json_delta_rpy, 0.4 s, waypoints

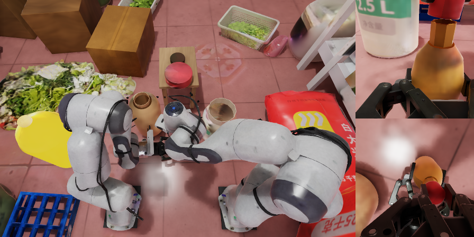R 261 19 173, 1 1 -100, -93 -36 -1, 29. L 261 14 67, 13 -97 -21, -99 -13 1, 64. Camera -83 -12 1107, 46 2 -89, 1 -100 -2

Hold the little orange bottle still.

{"right": {"position": {"x": 0.6, "y": 2.1, "z": -1.4}, "rotation": {"roll": -0.2, "pitch": 0.0, "yaw": 0.1}, "grip": 0.00}, "left": {"rotation": {"roll": 0.0, "pitch": 0.1, "yaw": 0.0}, "grip": 0.27}}
